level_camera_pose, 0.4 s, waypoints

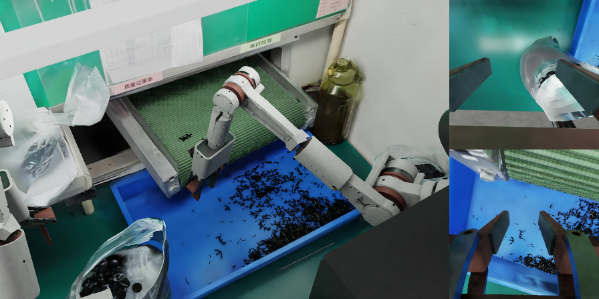R -49 871 649, -16 98 12, 68 3 73, 41. L -347 721 398, 1 100 1, 86 -2 51, 78. Camera 1014, 0 75 66, 100 0 0
R488718412484598512568503573041 L413680349501600501586498551078

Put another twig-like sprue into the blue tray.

R485705419479596517568502573043
